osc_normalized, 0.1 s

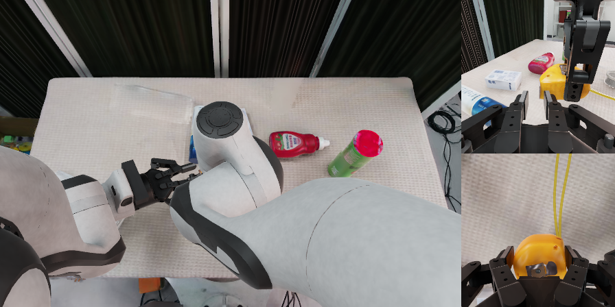R 403 36 105, -1 1 -100, -35 94 1, 64. L 423 112 105, 49 -82 -31, -86 -51 0, 22. Camera 196 10 834, 37 1 -93, 6 -100 1

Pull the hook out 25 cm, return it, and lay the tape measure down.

[0.000, 0.000, 0.000, 0.000, 0.000, 0.000, 0.43, 0.000, 0.000, 0.000, 0.000, 0.000, 0.000, 0.49]
